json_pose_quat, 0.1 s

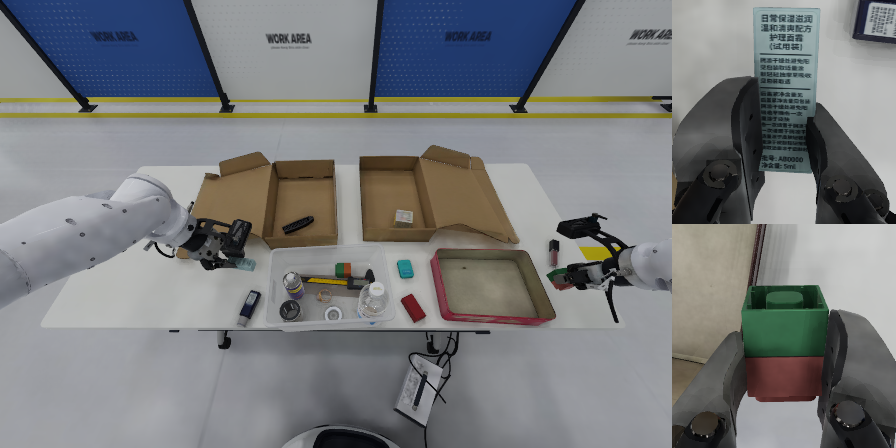R 465 -504 105, 29 6 -95, 19 -98 -1, 33. L 507 284 104, 1 -43 -90, -99 15 -8, 18. Camera 214 24 682, 58 2 -82, 1 -100 -1
{"right": {"position": [0.465, -0.504, 0.105], "rotation": [0.018, -0.984, -0.093, -0.151], "gripper": 0.033}, "left": {"position": [0.507, 0.284, 0.104], "rotation": [0.140, 0.629, -0.746, 0.170], "gripper": 0.018}}

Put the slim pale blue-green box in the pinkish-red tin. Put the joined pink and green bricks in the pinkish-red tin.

{"right": {"position": [0.476, -0.476, 0.117], "rotation": [0.023, -0.985, -0.079, -0.153], "gripper": 0.029}, "left": {"position": [0.506, 0.258, 0.128], "rotation": [0.140, 0.627, -0.748, 0.166], "gripper": 0.014}}
